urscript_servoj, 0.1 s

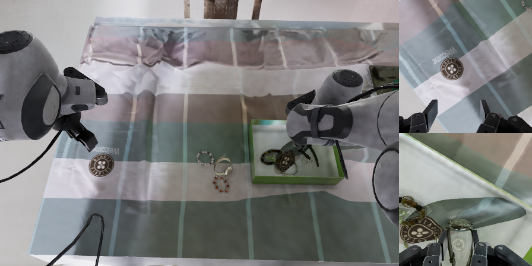R joints -7 21 2 -130 -3 150 -32, 531 -344 50, -1 -1 -100, 50 -87 1, 36. L joints 6 -19 -6 -144 -2 125 36, 426 308 256, 0 0 -100, -58 -82 0, 63. Camera 69 -7 964, 48 1 -88, 3 -100 0
servoj([-0.1156, 0.3699, 0.0356, -2.2706, -0.0596, 2.6230, -0.5589]) # right
rq_move(151) # right
servoj([0.1029, -0.3326, -0.0999, -2.5099, -0.0339, 2.1782, 0.6358]) # left
rq_move(74) # left

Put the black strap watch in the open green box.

servoj([-0.1364, 0.3851, 0.0460, -2.2709, -0.0418, 2.6437, -0.5951]) # right
rq_move(254) # right
rq_move(76) # left
